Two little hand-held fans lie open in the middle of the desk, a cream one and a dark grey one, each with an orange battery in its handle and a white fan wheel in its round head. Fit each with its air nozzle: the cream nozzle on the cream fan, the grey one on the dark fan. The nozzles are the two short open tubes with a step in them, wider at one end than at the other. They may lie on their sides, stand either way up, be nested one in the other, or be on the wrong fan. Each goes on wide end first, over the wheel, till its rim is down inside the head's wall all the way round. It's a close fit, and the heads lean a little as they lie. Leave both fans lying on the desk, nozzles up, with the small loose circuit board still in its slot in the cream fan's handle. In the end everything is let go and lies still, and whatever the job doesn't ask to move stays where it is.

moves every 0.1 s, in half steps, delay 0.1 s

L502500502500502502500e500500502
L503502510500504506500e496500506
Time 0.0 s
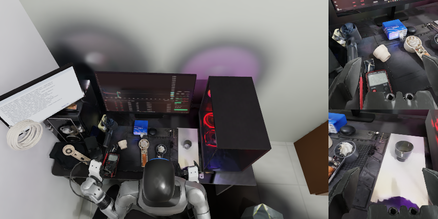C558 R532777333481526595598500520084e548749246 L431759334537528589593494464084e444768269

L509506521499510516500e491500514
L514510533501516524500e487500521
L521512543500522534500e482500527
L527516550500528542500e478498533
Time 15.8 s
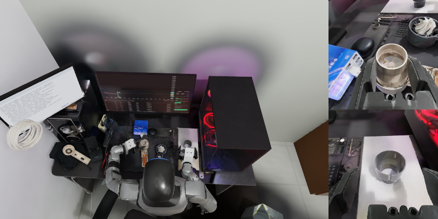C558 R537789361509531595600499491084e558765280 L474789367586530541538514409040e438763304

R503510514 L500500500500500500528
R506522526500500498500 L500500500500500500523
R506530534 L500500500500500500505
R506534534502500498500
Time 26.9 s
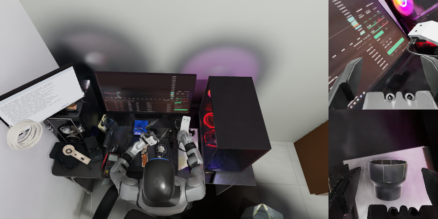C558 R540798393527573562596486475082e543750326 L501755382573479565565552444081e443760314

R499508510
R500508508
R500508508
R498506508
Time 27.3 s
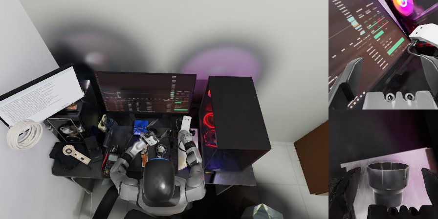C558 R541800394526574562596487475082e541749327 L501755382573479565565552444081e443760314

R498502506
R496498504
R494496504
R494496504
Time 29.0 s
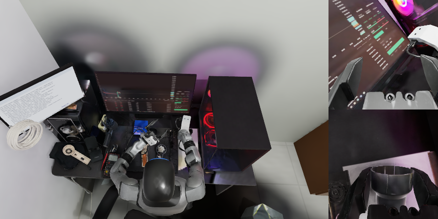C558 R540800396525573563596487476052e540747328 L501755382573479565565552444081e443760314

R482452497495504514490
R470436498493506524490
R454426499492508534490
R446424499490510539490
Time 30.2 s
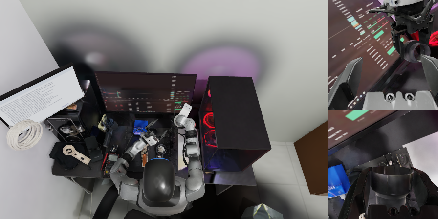C558 R518770394489588546585532459052e537734334 L501755382573479565565552444081e443760314

R440456496487512545490
R442460497487510543490
R452468499492508536490
R464474500494506528490
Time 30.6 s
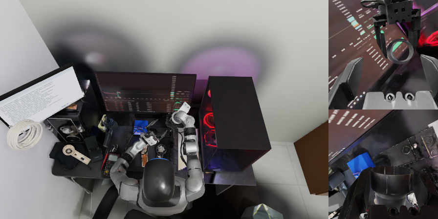C558 R509763394472587541572547450052e535729335 L501755382573479565565552444081e443760314

R476480501499504516490
R486486501500502508490
R490486503
R496490502
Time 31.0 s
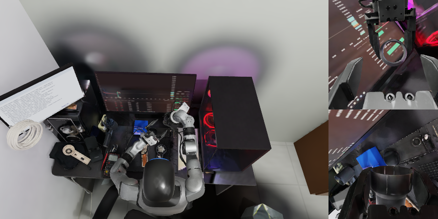C558 R505762394466585539567551447052e534728335 L501755382573479565565552444081e443760314

R496490504
R496488504
R498492502
R498494502
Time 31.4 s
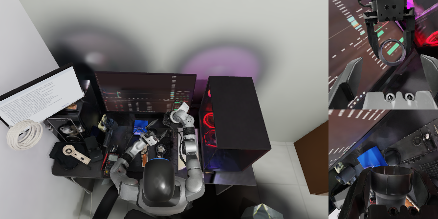C558 R505761394465585539567552447052e534728335 L501755382573479565565552444081e443760314

R498496502
R500496502
hold
hold
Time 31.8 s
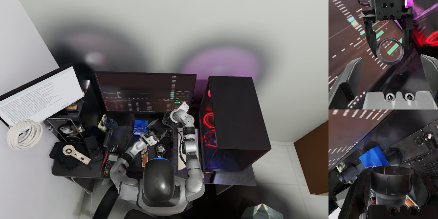C558 R505760394465584540566553447052e534728335 L501755382573479565565552444081e443760314

hold
hold
L508498508500500500495
L517496517500500500495
L521498521500500500488
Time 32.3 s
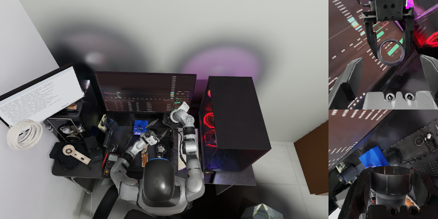C558 R505760394465585540566553447052e534727335 L502754383573478565565551444078e444760315

L517504519498500502491
L513506513498502502495
L511506511
L512504509
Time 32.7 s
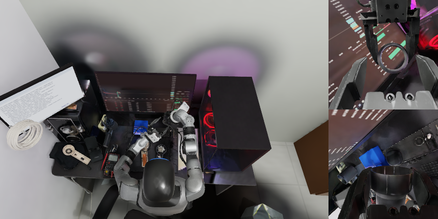C558 R505760394465585540566553447052e534727335 L504754386573478565565551444068e448759318

L510502507
L508502502
L508502502
L510502505
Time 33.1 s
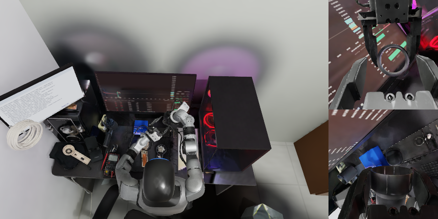C558 R505760394465585540566553447052e534727335 L506754388573478565565551444068e450759319

L510502505
L506502500
L504504498
L504502498500502500460
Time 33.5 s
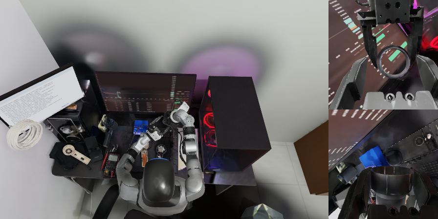C558 R505760394465585540566553447052e534727335 L506754388573478565566551444068e451759320

L504502498500502500460
L504502498500502502460
L502500500500500500463
L502500500500500500463
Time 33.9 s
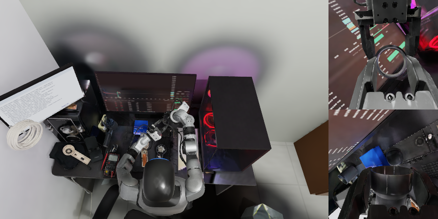C558 R505760394464584540566553447052e534727335 L507754388573478565565551443038e451759320

L502500500500500500463
hold
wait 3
R498500498500498500520
R498500498500498500520
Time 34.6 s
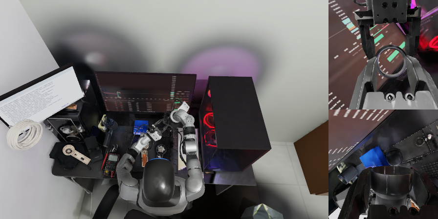C558 R505760394465584540566553447053e534727335 L507754388573478565565551443038e451759320

R500500498500500502516
hold
R496496500500500504505 L492500494
R496496498500498502505 L487502487
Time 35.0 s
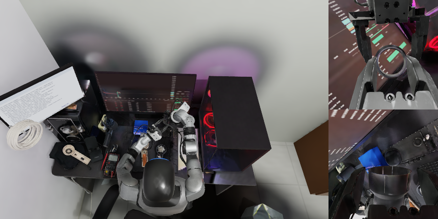C558 R505760394465585540566553447070e534728335 L507754388573479565565551443038e450759320

R500494496500498500512 L478504473498500502490
R504488498502498498511 L470508464494498502490
R508490498507494490506 L472512460484496507490
R512496499509490485500e492506500 L480514463475496509490
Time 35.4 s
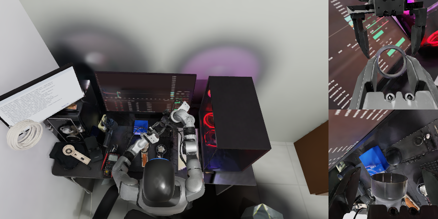C558 R505759394465585540567552448082e534728335 L502755384573482566564551443038e444759316

R516496501513486479500 L486520467467496514490
R522502503512486475500 L488524467461494516490
R522498505514486475500 L486530467459494516490
R522500503514486473500 L486532467459494516490
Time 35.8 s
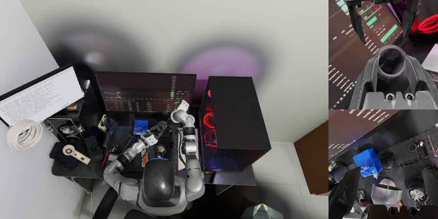C558 R507759393471586543577548458082e534729335 L499758379571501570562546436038e436756311

R520498505516486473500 L484534469459492518490
R522498505516486473500 L482532469459492520490
R522500503514486475500 L482528469459492518490
R524500503514486475500 L480526469461492518490
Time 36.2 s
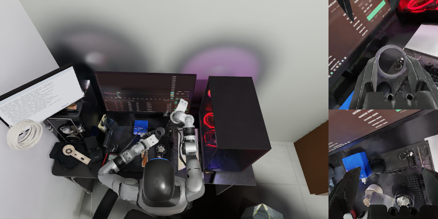C558 R510759394479585548587538470082e534729335 L497765373567527569560536428038e431751310

R524500505516486473500 L478528469461490520490
R522500505516486473500 L478528469461490520490
R522500505516486473500 L478530469461492520490
R520500505513488477500 L478528473465492518490
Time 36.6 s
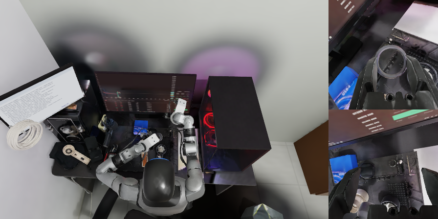C558 R513759394486583553594527481082e535731335 L494769367560550563560525424038e430747312

R516500503509492483500 L479522481473492512490
R514500503507494484500 L483518483477494511490
R514500503507494486500 L487512487481494509490
R516502503507494488500 L487510489484494507490
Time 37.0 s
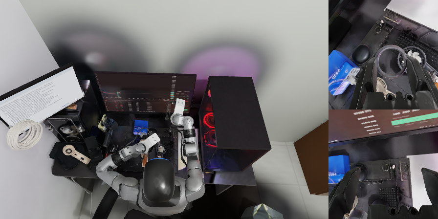C558 R514759394491581557598519489082e536732334 L492773363553564555560517422038e430744314

R514502503505496490500 L486510493486494505490
R512502501505498490500 L486508495488494505490
R510502501502500494500 L490504499494494504490
R510500503504498494500 L490504499494496504490
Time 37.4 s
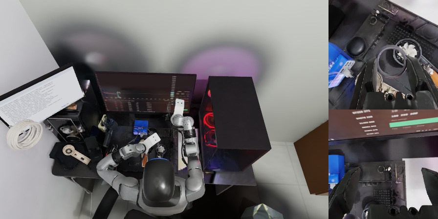C558 R515759395493580559599514493082e536733334 L490775361550571550561513422038e431743315

R510502501502498492500 L490504499492496504490
R512500503504498492500 L490506497490494503490
R510500501502500494500 L492504500494494502490
R510502501 L494502502
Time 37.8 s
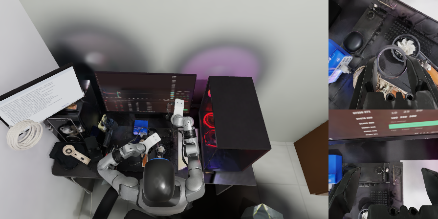C558 R516759395494579561599511495082e537733334 L490776359547574547561511422038e431743316

R508502500 L494498506
R506502500 L496498506
R508502500 L496498506
R506502500 L494498506
R504502500 L496500504
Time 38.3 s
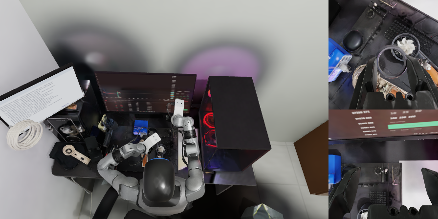C558 R516759395494579561599511495082e537733334 L490776360547574547562511422038e431743316

L496500502
hold
hold
hold
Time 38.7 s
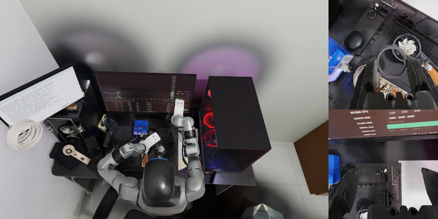C558 R517759395495579561599510495082e537733334 L489776360547574548562511423038e431743316

hold
L510508499
L522514495
L541522490498502498490
L551528485
L547528487
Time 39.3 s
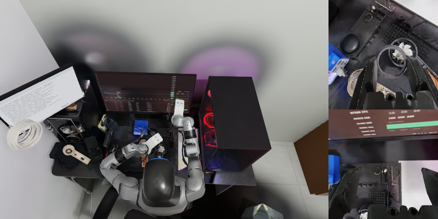C558 R517759395495579561599510495082e537733334 L494778359547574548563510423038e434746318

L539524488
L522522493
L514522497
L506524500
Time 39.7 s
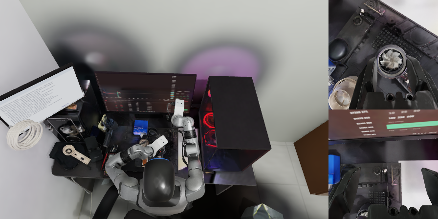C558 R517759395495579561599510495082e537733334 L500782358547574547563509423038e439750319

L506524502
L506522500
L508520500
L508514498
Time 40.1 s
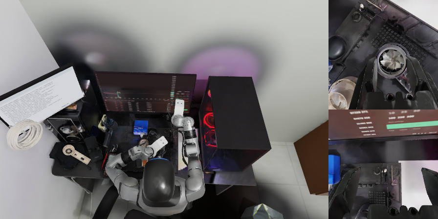C558 R517759395495579561599510495082e537733334 L499786359547574548563510423038e439751319

L506512500
L506512498
L506512498
L506510498
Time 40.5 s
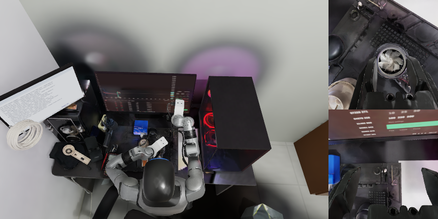C558 R517759395495579561599510495082e537733334 L500788359547575548563509423038e439752318

L506510498
L506510498
L506506496
L508502496
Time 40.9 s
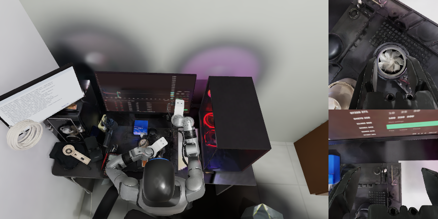C558 R517759395495579561599510495082e537733334 L499790359546575548563510423038e439752318

L508500496
L506500494
L506500494
L506500496
L506500496
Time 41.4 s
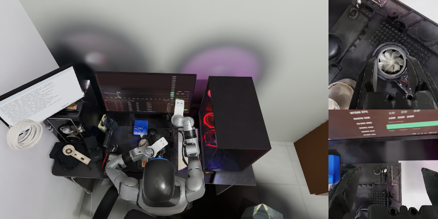C558 R517759395495579561599510495082e537733334 L500790359547574548563510423038e439753318

L504498498
hold
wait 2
L500500500502500498522
L500500500502500498522
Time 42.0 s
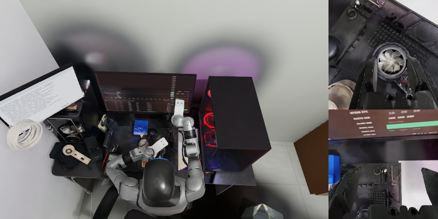C558 R517759395495579561599510495082e537733334 L500790359547574547562510422039e439753318

L500500502502500500517
L496502502
L496502500
hold
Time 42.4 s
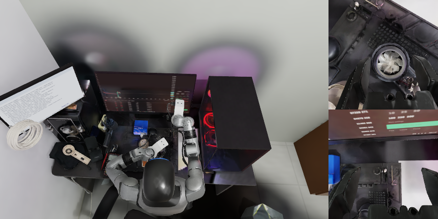C558 R517759395495579561599510495082e537733334 L501790359548574548562510422058e439753318

hold
L496490496
L494478494
L489454485500500498508
L483434481500500498508
